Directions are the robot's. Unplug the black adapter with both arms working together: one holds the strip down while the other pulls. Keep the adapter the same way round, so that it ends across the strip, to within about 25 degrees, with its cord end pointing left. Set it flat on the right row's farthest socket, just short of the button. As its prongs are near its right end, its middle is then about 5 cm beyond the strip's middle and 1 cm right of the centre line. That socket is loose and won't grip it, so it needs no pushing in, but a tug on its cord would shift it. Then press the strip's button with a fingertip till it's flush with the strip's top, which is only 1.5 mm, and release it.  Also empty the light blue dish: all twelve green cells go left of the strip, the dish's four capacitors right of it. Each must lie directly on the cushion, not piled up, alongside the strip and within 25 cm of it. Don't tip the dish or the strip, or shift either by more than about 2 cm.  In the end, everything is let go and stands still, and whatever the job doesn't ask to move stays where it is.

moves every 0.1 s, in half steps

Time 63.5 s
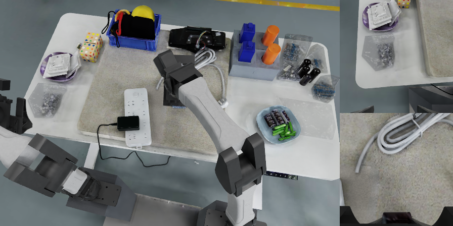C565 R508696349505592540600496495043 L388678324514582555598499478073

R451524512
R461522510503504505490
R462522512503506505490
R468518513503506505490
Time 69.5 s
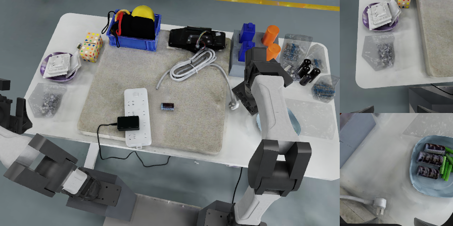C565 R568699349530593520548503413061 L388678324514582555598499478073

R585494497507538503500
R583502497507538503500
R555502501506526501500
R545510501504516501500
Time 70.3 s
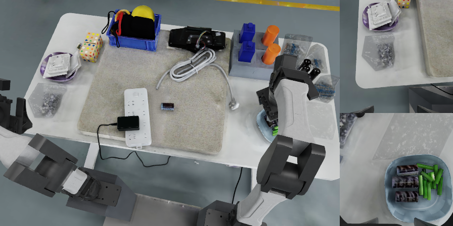C565 R586704347534593514528504404061 L388678324514582555598499478073

R522508499
R518508498
R516506499
R515504501
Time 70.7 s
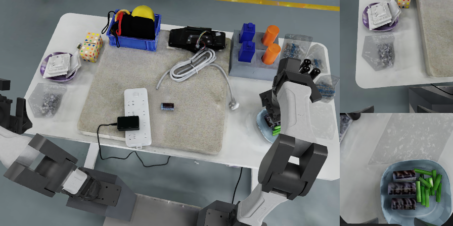C565 R590706346535593514528504404061 L388678324514582555598499478073

R513502501
R512504500
R508502498
R504500501
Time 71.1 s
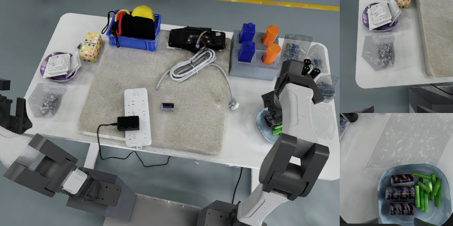C565 R592708346535593514528504404061 L388678324514582555598499478073

R500496502
R498494502
R498494502
R498494500
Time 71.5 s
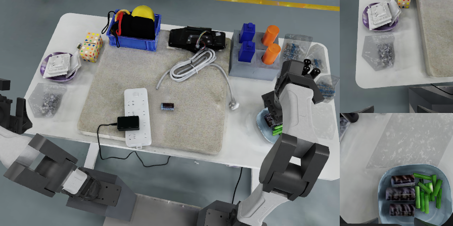C565 R592708346535593515529504404061 L388678324514582555598499478073

R498494500
R498494500
R498494500
R498494500
R498494500
R498494500
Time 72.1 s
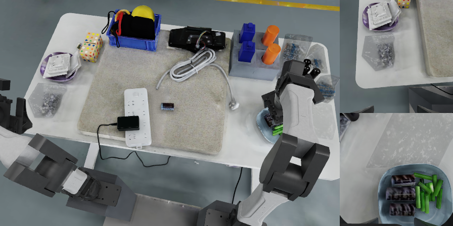C565 R592708346533593515530505405061 L388678324514582555598499478073

R498494500
R500494500
R500494500
R500494500
R500494500
R500494500
R500494500
R500494500
R500494500
R500494500
R500494500
R500494500
R500494500
R500494500
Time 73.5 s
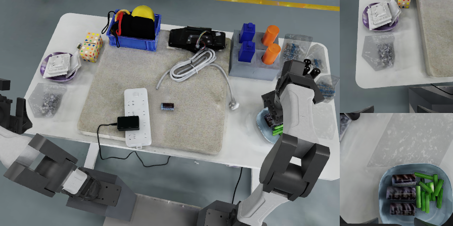C565 R591708346533593516530505405061 L388678324514582555598499478073

R500496500
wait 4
R503504495498502500500
R508506490496504501500
R510508488496504501500
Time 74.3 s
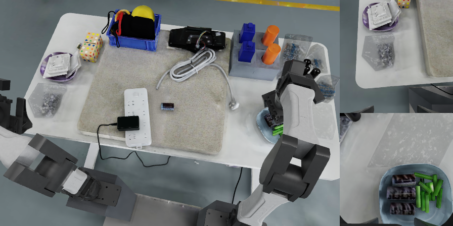C565 R592707346533593516530506405061 L388678324514582555598499478073

R508514488495504503500
R504520489493504504500
R501520494493502504500
R499526494493502504500
R498532492491502504500
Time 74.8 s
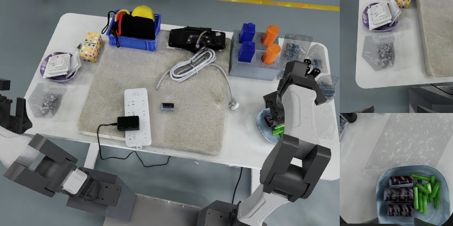C565 R593708345533593515529505404061 L388678324514582555598499478073

R498536492489502504500
R499538494489502504500
R499542494487502505500
R499542494487502505500
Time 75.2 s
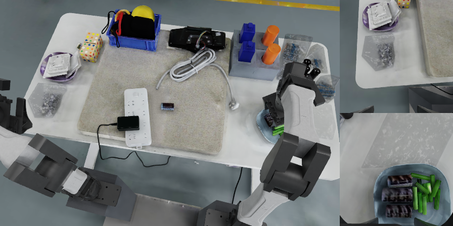C565 R592710344532594513529503404061 L388678324514582555598499478073

R499542494487502505500
R499542494487502505500
R499538494489502504500
R499538494489502504500
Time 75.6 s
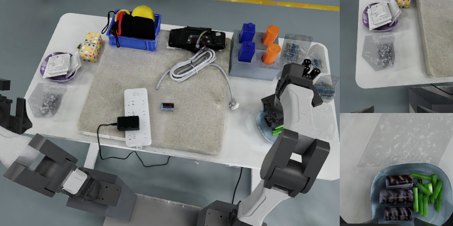C565 R592713344531594510529501404061 L388678324514582555598499478073

R499540494489502504500
R498540492487502505500
R498544492487502505500
R498544492487502505500
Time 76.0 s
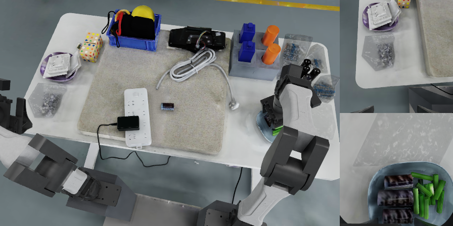C565 R592715344531595508529499404061 L388678324514582555598499478073

R498540492489502504500
R498540492487502505500
R500500500500500500500
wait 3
R500502500500500500460
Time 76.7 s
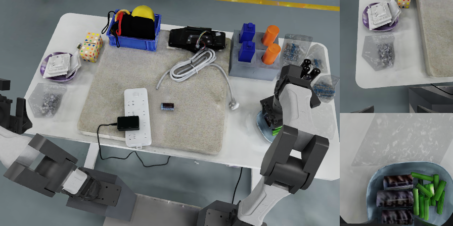C565 R592716344530595507529498404054 L388678324514582555598499478073

R500502500500500500460
R500502500500500500460
R500502500500500500460
R500502500500500500460
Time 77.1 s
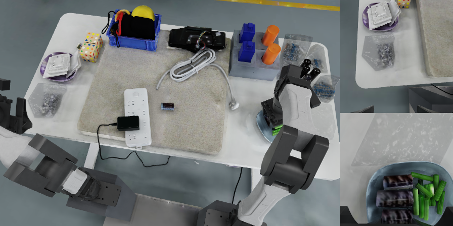C565 R592716344530595507529498404046 L388678324514582555598499478073

R500502500500500500460
R500488502504500499490
R500476502509500496490
R501456504513500495490
R501440506517500494490
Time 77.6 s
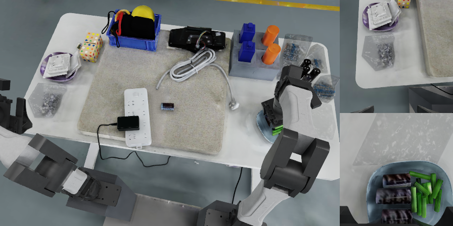C565 R592713343531594511529501404046 L388678324514582555598499478073

R497430505513494493490
R490428500507490494490
R480430490499482496490
R474426483493478495490
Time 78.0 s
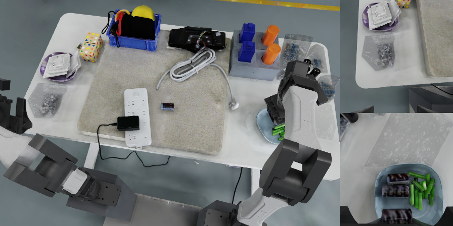C565 R592705343533593516531505405046 L388678324514582555598499478073

R467426478489472496490
R466430476487470495490
R479450480489478496490
R488470482491486498490
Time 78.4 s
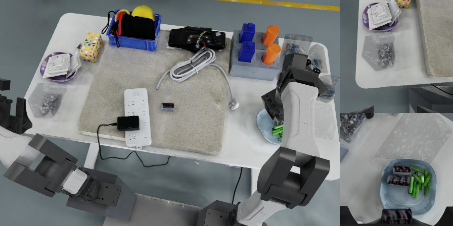C565 R587695341532593517543501410046 L388678324514582555598499478073

R497484486493492497490
R498488492495496497490
R500488498
R500486500
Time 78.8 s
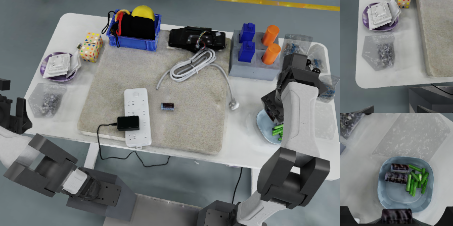C565 R587695340532594515544499410045 L388678324514582555598499478073

R500486500
R500486502
R500486502
R500486502
R500486502
R500486502
R500486502
R500486502
R501488504
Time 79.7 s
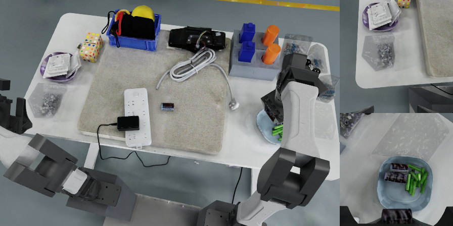C565 R587694339532593515545499411045 L388678324514582555598499478073

R503490504
R502496502
hold
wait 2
R478500501500488500490
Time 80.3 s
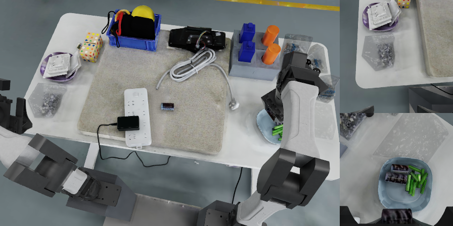C565 R587694340533593515545498411045 L388678324514582555598499478073

R453498500500478500490
R428498499502468500490
R415502495502466500490
R415508495502466500490
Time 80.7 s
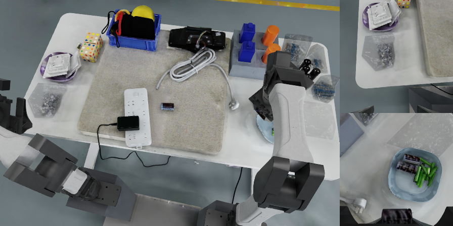C565 R575692339531593521559498419045 L388678324514582555598499478073

R418510499500466502490
R420512500500466502490
R420510500502466502490
R416510499502466502490
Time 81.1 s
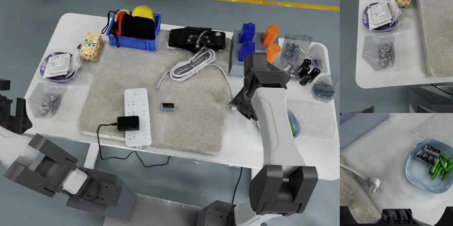C565 R562692339528592527573498432045 L388678324514582555598499478073

R416510499502466502490
R416510501503466504490
R416512499501466504490
R416512499501466504490
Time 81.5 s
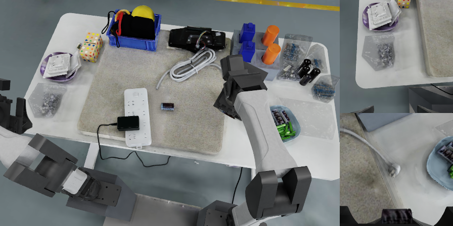C565 R549692339523592533585498447045 L388678324514582555598499478073

R414510497501466504490
R414510499501466504490
R414510499500466502490
R413510502500466502490
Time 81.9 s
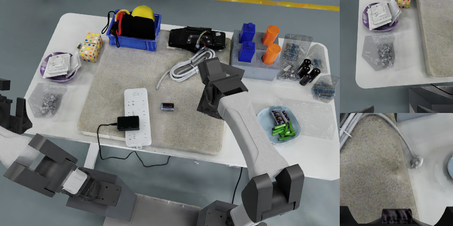C565 R535692338516591537593498464045 L388678324514582555598499478073

R411510506501466504490
R410512510501466504490
R411516512498466502490
R408522509498466502490
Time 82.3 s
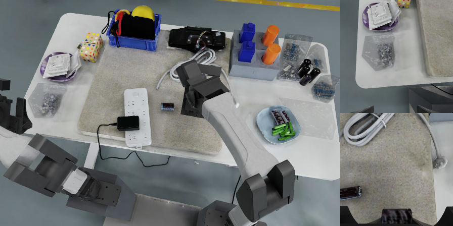C565 R522691337510591541598498482045 L388678324514582555598499478073

R407524507498466502490
R411534504496478503490
R415538505497488505490
R438536507497496505490
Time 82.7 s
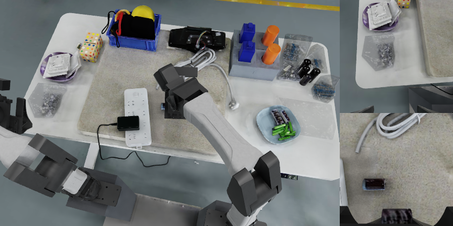C565 R509694337504591541600497496045 L388678324514582555598499478073

R450540506
R459538509499504504490
R459540510499506504490
R465536509
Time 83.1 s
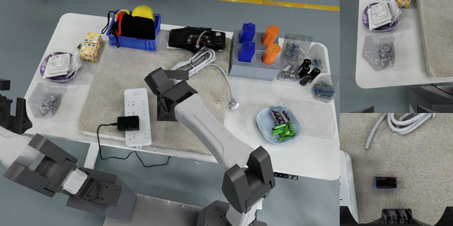C565 R504697336503591541600498497045 L388678324514582555598499478073

R475538509
R482536512
R486538513
R489540508
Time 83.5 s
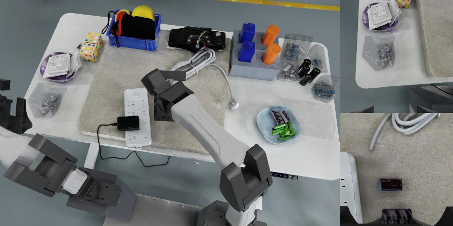C565 R502698337502591542600500496045 L388678324514582555598499478073

R493544506
R495548503
R496552503495504497490
R496552503495504497490
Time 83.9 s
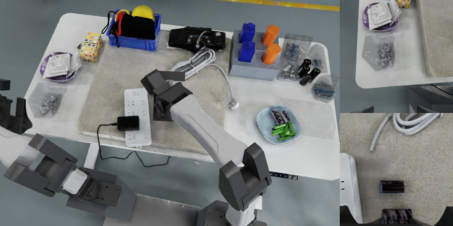C565 R501700338502591542600500495045 L388678324514582555598499478073

R498546502495502497490
R498538502
R498534500495502497519
R500534500495502497519
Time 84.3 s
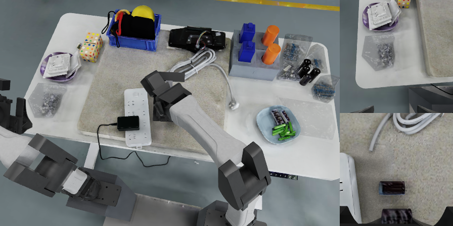C565 R501701338502590543600500495046 L388678324514582555598499478073

R500534498495502497518
R500534498495502497500
R500534498493502497500
R502534498493502497500
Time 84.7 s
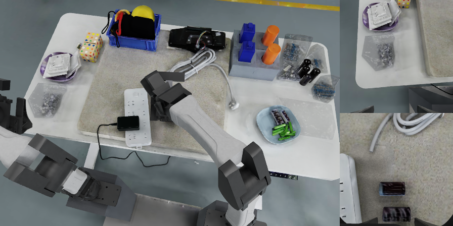C565 R501701339502590543600500495062 L388678324514582555598499478073

R501534496493502497500
R501534496493502497500
R501536496493502497500
R501534496493502497500
R501534496493502497500
R501534496493502497500
R501534496493502497500
R501534496493502497500
R502532498493502497500
R500522498
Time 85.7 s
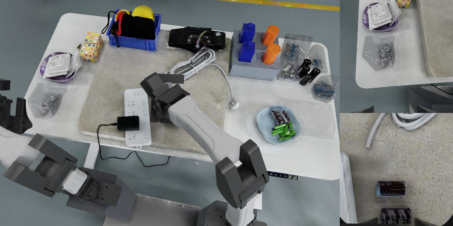C565 R501705338504591541600498495062 L388678324514582555598499478073

R498510500
hold
R498476498
R497454495
R509432494
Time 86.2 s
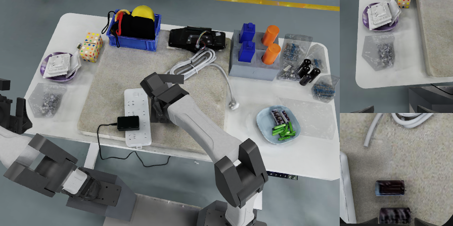C565 R501703338504592540600498495062 L388678324514582555598499478073

R520416496503498504500
R545424499505494505500
R567432498505488505500
R582440512507486507500
